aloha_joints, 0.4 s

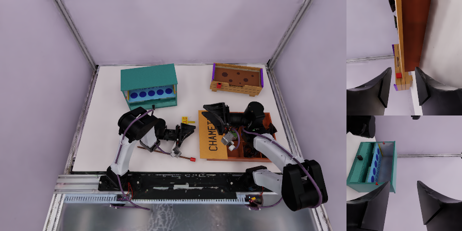R joints 13 65 27 37 -75 -91, 247 -86 262, 2 100 0, 0 0 100, 52. L joints -38 127 32 85 55 99, 257 -45 55, -5 -99 -10, 1 10 -99, 43. Camera -159 29 954, 49 3 -87, 1 -100 -2
[-0.663, 2.225, 0.565, 1.477, 0.957, 1.734, 0.48, 0.220, 1.135, 0.479, 0.640, -1.316, -1.582, 0.57]

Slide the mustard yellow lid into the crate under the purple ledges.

[-0.662, 2.226, 0.569, 1.458, 0.961, 1.736, 0.49, 0.220, 1.135, 0.479, 0.640, -1.316, -1.582, 0.58]
